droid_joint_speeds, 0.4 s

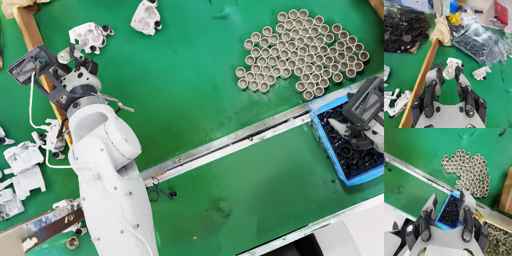R joints -4 -31 -7 -118 -9 30 37, 453 -137 220, 55 33 -77, 52 -85 1, 52. L joints 35 -80 -72 -36 58 15 -15, 740 336 187, 88 18 -43, 26 -96 13, 25. Camera 488 143 820, 5 0 -100, -33 -94 -1

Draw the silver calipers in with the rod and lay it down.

[0.00, 0.00, 0.00, 0.00, 0.00, 0.00, 0.00, 0.57, -0.07, -0.04, 0.00, 0.19, 0.00, -0.05, 0.10, 1.00]
